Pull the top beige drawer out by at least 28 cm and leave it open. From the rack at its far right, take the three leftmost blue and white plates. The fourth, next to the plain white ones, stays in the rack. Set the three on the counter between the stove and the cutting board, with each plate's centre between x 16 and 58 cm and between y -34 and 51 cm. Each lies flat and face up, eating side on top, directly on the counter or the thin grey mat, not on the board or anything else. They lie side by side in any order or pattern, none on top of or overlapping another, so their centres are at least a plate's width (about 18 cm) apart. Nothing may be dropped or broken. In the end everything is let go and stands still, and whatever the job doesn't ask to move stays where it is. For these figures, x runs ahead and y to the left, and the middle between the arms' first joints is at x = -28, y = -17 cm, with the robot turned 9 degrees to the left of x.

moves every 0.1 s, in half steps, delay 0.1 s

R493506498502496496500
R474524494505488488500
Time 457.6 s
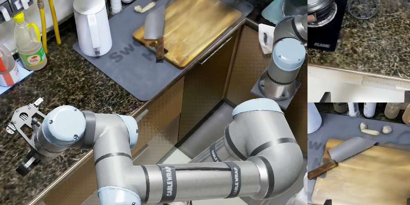C555 R556734577460588527554499584087 L423733376458587527554501584087

R443550486511474472500
R406584473519456455500
R370618454527436437500
R341650429537416420500
R319676397548396406500
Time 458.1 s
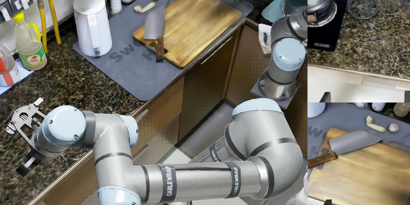C555 R546743574471592527538485591087 L423733376458587527554501584087

R358642412540414423500
R351656386547400417500
R348668354555386408500
R380636376545408427500
R373654340556390415500
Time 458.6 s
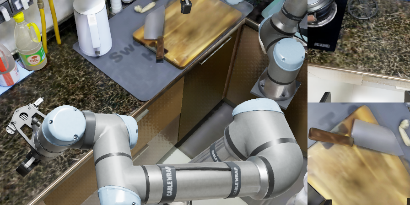C555 R522767559496591541477459588087 L423733376458587527554501584087

R375666307566376406500
R403634338555398423500
R404650303566384411500
R413660274575374406500
R434628314562398425500
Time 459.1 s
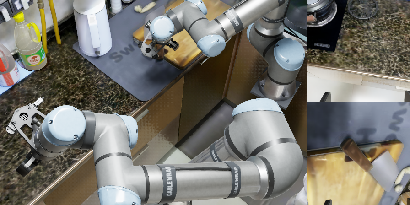C555 R505789533502574567418463544087 L423733376458587527554501584087

R442642283573386419500
R458648264581382417500
R471618311566406435500
R484628292573400432500
R498630287577402433500
